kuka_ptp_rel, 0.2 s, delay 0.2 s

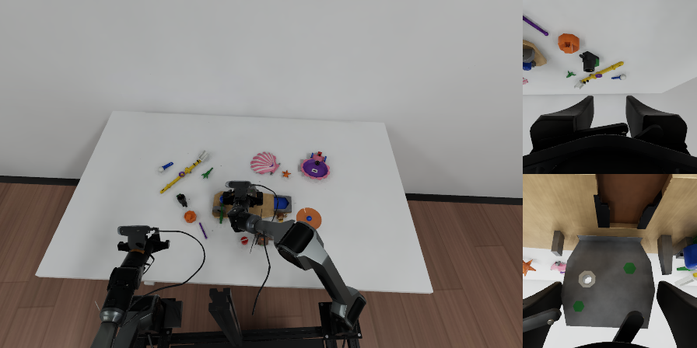R joints 53 127 -85 -75 42 110, 435 25 73, 81 -3 -59, 1 100 -4, 98. L joints -2 34 -14 6 20 -6, 217 314 175, 81 7 -58, -7 100 3, 34. Camera -156 -22 1053, 57 -2 -82, 1 -100 3

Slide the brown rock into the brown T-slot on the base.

R: PTP_REL {A1 -1.75, A2 -8.70, A3 8.26, A4 6.87, A5 -1.93, A6 -10.32}
R: GRIP(99.8)
L: PTP_REL {A1 -8.26, A2 7.54, A3 1.75, A4 6.71, A5 -10.70, A6 0.76}
L: GRIP(53.3)
